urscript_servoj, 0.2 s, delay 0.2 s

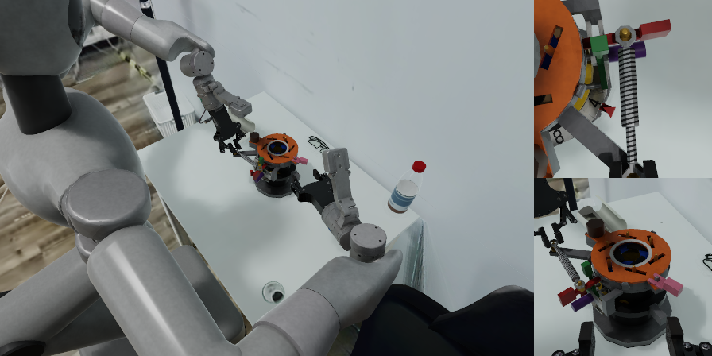R joints 79 87 -98 -96 72 -10 58, 400 -245 270, 31 90 -31, 94 -33 0, 49. L joints -100 42 113 -109 -73 41 -21, 377 30 169, 8 -46 -88, -99 -17 0, 14. Camera 21 -565 878, 39 49 -78, 78 -63 0
servoj([1.3759, 1.5263, -1.7182, -1.6794, 1.2546, -0.1821, 1.0105]) # right
rq_move(78) # right
servoj([-1.7480, 0.7404, 1.9751, -1.8941, -1.2748, 0.7117, -0.3629]) # left
rq_move(204) # left

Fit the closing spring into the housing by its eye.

rq_move(74) # right
servoj([-1.7357, 0.7525, 1.9787, -1.8952, -1.2683, 0.6873, -0.3663]) # left
rq_move(255) # left
